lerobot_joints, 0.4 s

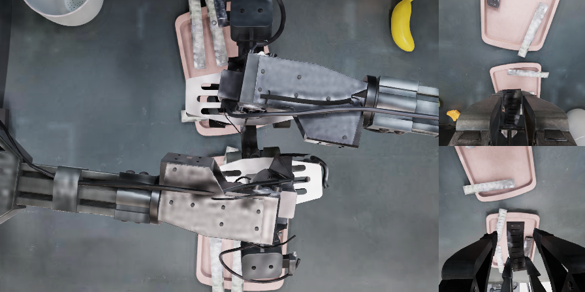R joints -9 17 -14 0 86 81, 68 -28 181, 0 0 -100, 0 -100 0, 42. L joints -5 32 -34 16 95 78, 9 -32 172, 26 3 -96, -11 99 1, 19. Camera -8 -11 854, 5 3 -100, 2 -100 -3
{"right_j1.pos": -8.7, "right_j2.pos": 17.4, "right_j3.pos": -14.4, "right_j4.pos": -0.5, "right_j5.pos": 86.3, "right_j6.pos": 80.8, "right_grip.pos": 67, "left_j1.pos": -5.2, "left_j2.pos": 32.5, "left_j3.pos": -34.2, "left_j4.pos": 15.6, "left_j5.pos": 94.7, "left_j6.pos": 78.2, "left_grip.pos": 30}

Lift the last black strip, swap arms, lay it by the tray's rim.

{"right_j1.pos": -9.5, "right_j2.pos": 17.4, "right_j3.pos": -15.5, "right_j4.pos": -0.5, "right_j5.pos": 87.5, "right_j6.pos": 80.2, "right_grip.pos": 68, "left_j1.pos": -5.8, "left_j2.pos": 32.7, "left_j3.pos": -32.2, "left_j4.pos": 15.6, "left_j5.pos": 92.8, "left_j6.pos": 77.3, "left_grip.pos": 22}
